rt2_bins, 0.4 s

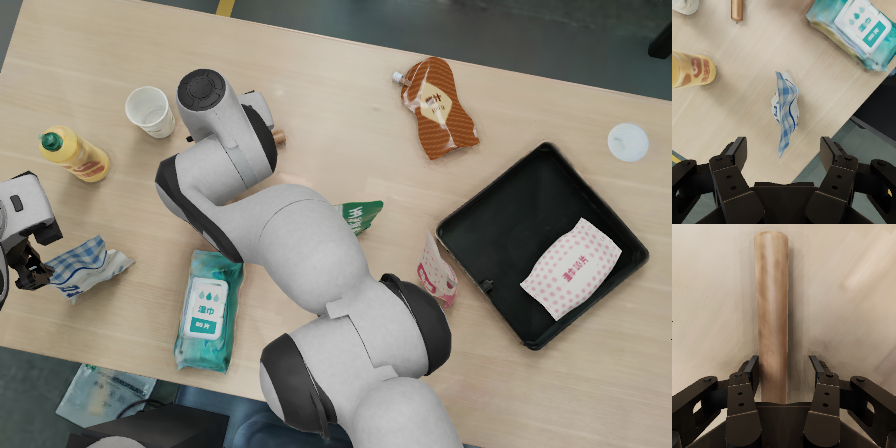R 571 222 20, -3 0 -100, -82 -57 2, 42. L 318 414 273, 0 0 -100, -78 -63 0, 66. Camera 258 -43 1300, 18 4 -98, 22 -98 0

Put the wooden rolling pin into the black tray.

0 129 128 129 127 128 127 248 128 128 128 128 128 128 58
